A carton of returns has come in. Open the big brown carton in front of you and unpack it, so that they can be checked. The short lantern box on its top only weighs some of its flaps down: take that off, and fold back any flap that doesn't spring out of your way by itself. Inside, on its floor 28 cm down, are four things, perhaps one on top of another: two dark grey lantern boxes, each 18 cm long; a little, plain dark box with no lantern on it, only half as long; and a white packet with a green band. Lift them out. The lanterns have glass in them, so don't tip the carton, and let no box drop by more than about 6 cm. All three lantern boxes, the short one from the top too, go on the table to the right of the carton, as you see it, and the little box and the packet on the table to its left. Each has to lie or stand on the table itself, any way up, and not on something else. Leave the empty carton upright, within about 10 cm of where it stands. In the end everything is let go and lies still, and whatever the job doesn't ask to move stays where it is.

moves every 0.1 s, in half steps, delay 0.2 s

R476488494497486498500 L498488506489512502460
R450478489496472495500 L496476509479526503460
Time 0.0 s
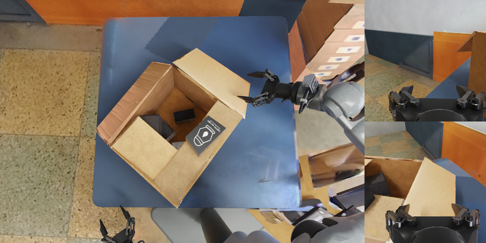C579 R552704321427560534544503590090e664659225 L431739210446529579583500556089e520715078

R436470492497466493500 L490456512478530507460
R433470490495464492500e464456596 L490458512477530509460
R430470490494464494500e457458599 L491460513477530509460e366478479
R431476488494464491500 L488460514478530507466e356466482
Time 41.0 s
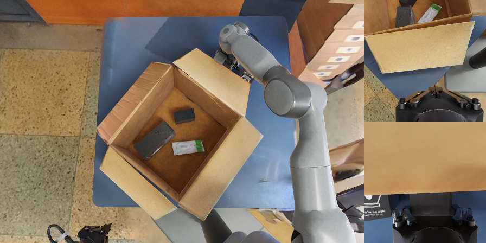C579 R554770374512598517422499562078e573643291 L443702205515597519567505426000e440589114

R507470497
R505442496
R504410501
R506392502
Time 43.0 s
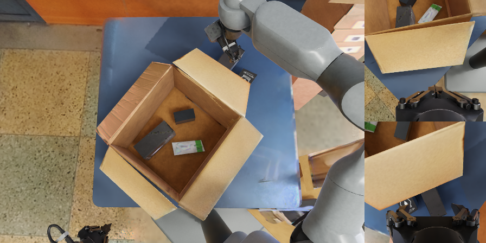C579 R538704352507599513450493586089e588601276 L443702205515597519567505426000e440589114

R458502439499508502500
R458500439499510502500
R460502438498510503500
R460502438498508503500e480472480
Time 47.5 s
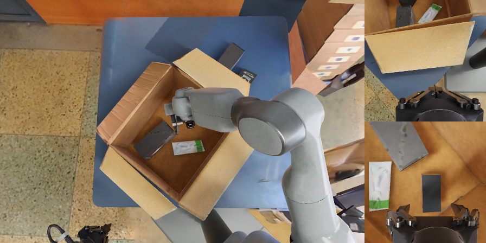C579 R507758306503600510480491598089e546606271 L443702205515597519567505426000e440589114

R507560504499500497491
R505552503
R502542501e500536519
R500524500e506522513
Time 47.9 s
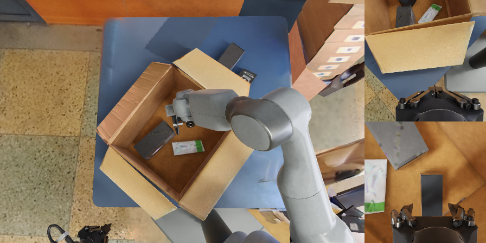C579 R508767307504599510480491598077e544611274 L443702205515597519567505426000e440589114

R502520501
R499520504
R499522502
R499518502
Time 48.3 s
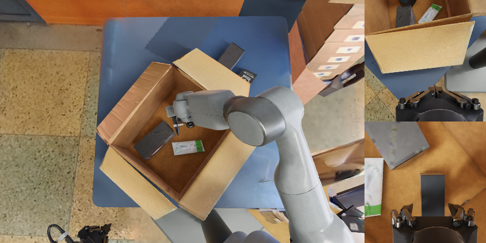C579 R508772308504599510480491598077e543616276 L443702205515597519567505426000e440589114

R499514502
R499514502
R499514502
R499514502
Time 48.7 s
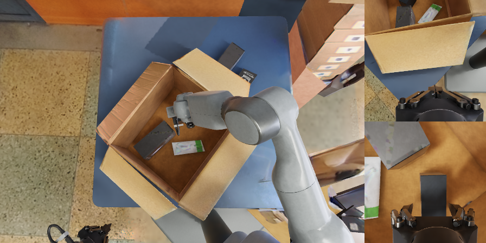C579 R508776308504599510480491598077e542619277 L443702205515597519567505426000e440589114

R497506501
hold
hold
hold
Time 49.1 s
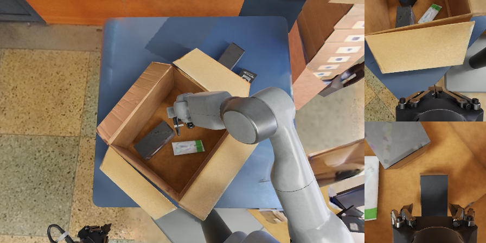C579 R508778308504599510480491598077e542621277 L443702205515597519567505426000e440589114

R497500501501500503460 L500500500500500500540
R499500502501500503460 L500500500500500500540
R501500498500500500460 L500500500500500500540
R498498499500500500460 L500500500500500500540
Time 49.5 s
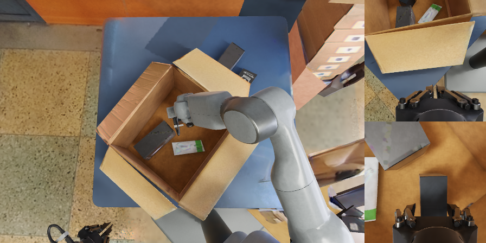C579 R508778308503599510480491598057e542621277 L443702205515597519567505426018e440589114

R500500500500500500460 L500500500500500500540
R500500500500500500460 L500500500500500500536
R500500500500500500460 L500500500500500500520
L500500500500500500508
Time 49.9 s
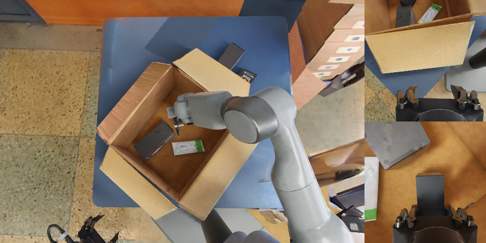C579 R508778308503599510480491598045e542621277 L443702205515597519567505426075e440589114

hold
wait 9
R500472500
R500444500
R498428503502498501490
